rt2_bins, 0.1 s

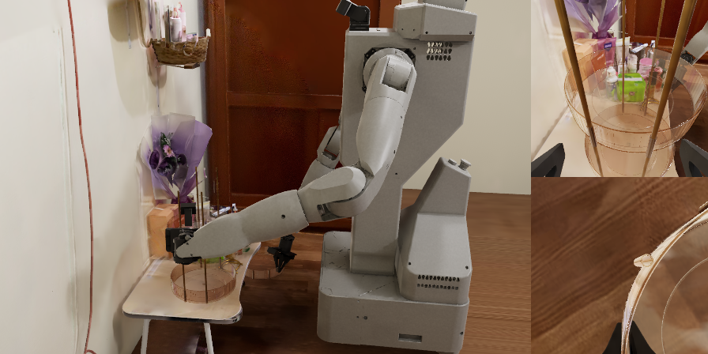R 381 -272 32, 21 31 -93, 86 -50 3, 6. L 561 435 539, 20 -94 -29, -98 -21 0, 89. Camera 145 1791 1233, 13 -93 -34, -99 -14 0

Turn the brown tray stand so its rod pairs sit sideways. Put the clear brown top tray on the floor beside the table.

0 128 128 127 128 128 128 255 128 128 128 128 128 128 0
